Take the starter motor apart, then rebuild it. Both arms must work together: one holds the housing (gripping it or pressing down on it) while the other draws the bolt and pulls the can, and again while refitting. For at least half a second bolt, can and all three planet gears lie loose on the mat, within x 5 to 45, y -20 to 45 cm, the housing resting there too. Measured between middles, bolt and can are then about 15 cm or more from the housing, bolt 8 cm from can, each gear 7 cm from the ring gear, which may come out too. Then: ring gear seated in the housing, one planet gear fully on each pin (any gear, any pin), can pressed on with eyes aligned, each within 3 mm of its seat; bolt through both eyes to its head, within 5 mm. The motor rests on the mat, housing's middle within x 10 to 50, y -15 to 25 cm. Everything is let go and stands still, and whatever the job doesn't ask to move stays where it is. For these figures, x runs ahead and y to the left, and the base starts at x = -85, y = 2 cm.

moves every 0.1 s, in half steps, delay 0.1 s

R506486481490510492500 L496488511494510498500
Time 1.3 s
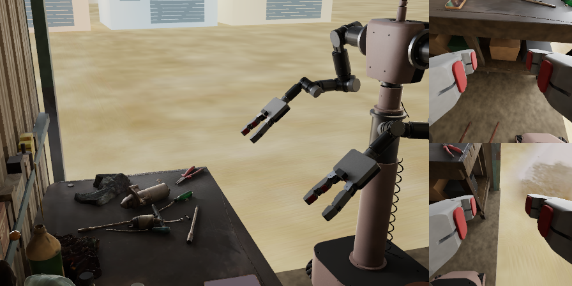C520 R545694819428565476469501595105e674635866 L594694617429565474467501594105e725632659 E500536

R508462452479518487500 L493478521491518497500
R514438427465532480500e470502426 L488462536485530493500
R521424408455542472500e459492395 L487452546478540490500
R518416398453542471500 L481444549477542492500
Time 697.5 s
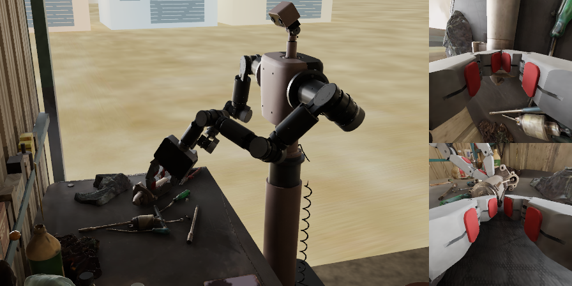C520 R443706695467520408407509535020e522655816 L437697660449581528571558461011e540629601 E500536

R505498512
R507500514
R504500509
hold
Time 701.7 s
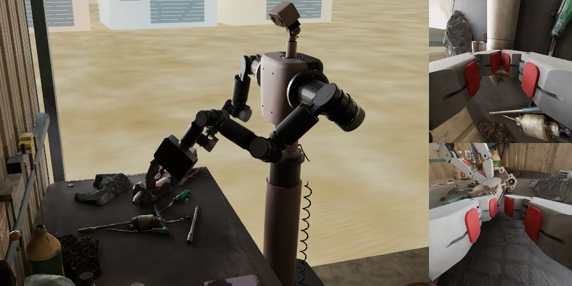C520 R442704698468520407407509535029e522654818 L437697660449581528571558461011e540629601 E500536

R502496515500500500505
hold
hold
hold
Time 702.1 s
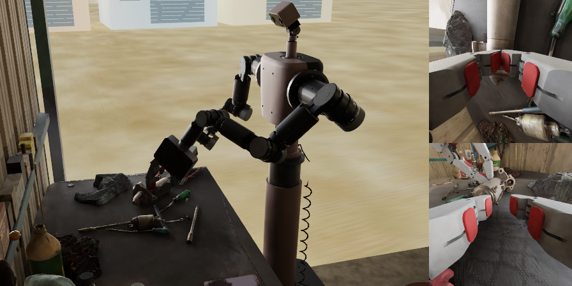C520 R443703700468520408407508535041e523653821 L437697660449581528571558461011e540629601 E500536

hold
hold
R500500500500500500505
R500500500500500500505
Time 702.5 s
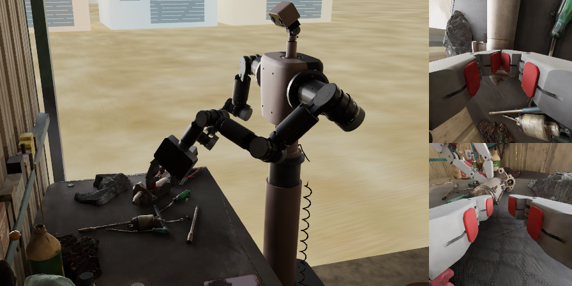C520 R443703700468520408407508535039e523653821 L437697660449581528571558461011e540629601 E500536

hold
hold
hold
hold
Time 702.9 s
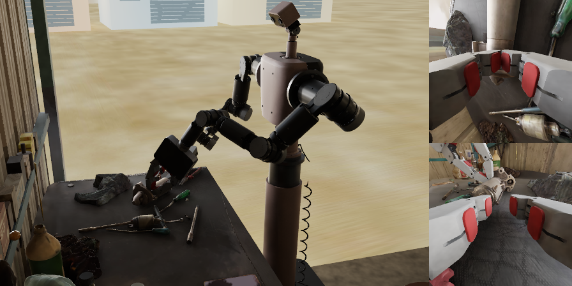C520 R443703700468520408407508535043e523653821 L437697660449581528571558461011e540629601 E500536

R501482504 L505492497
R502468507 L510484494
R504464507 L512480493
R504464507 L512478493
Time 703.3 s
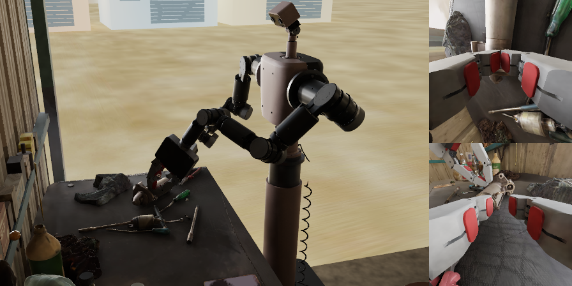C520 R443698701468520407407509534038e523652824 L439695658450582528572558461011e540630600 E500536

R504466509500500500505 L517468490500500500518e506510500
R502466509500500500506 L524460488500500500518e507510498
R501480504 L524458488502500501521
R501496502 L524456488502500501516
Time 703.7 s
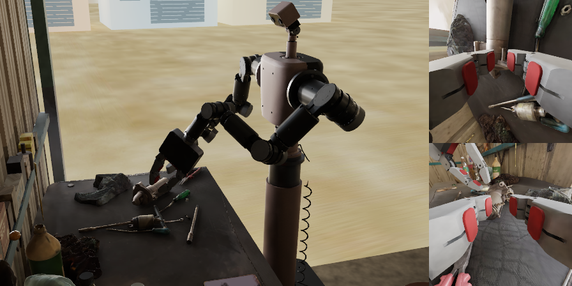C520 R444691702468520407407509535042e524650829 L444689656450582528572557461035e541631599 E500536

L517468490500500500510
L510480494499500502505
L503490497
hold
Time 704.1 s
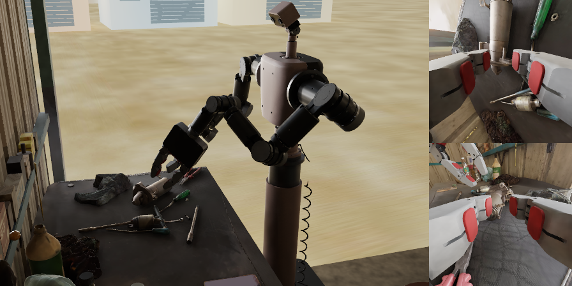C520 R444691702468520407407509535041e524650829 L448683655450582529572558461050e541631597 E500536

hold
hold
hold
hold
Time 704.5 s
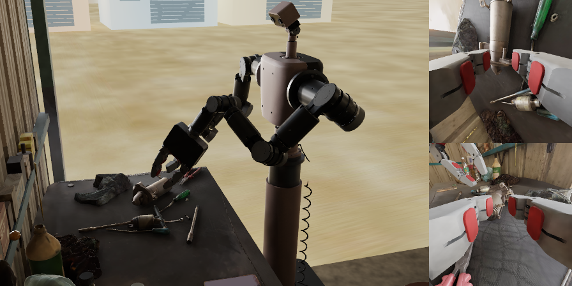C520 R444691702468520407407509535038e524650829 L448683655450582529572558461050e541631597 E500536

R500500500500500500505
hold
hold
hold
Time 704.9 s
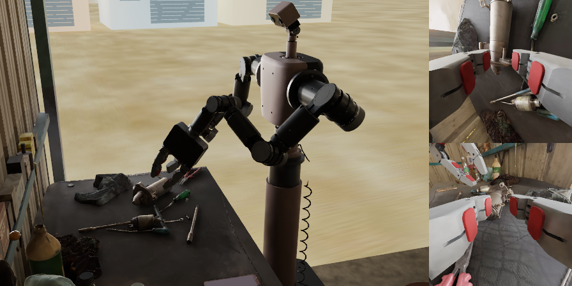C520 R444691702468520407407509535043e524650829 L448683655450582529572558461050e541631597 E500536

hold
hold
hold
R500500500500500500505
